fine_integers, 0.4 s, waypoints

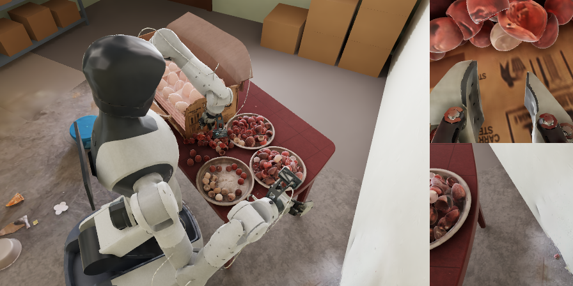R 458 -344 288, 93 25 -27, 26 -97 -3, 126. L 343 243 89, -22 25 -94, -98 -6 21, 31. Camera 3 -717 1123, 25 61 -75, 93 -38 0
45827,-34397,28756,-23571,-2853,-17745,12620,34252,24268,8892,-22038,21337,5203,3112

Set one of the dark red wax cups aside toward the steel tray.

45827,-34397,28756,-23571,-2853,-17745,12620,33830,22712,9092,-24903,15844,3206,3249
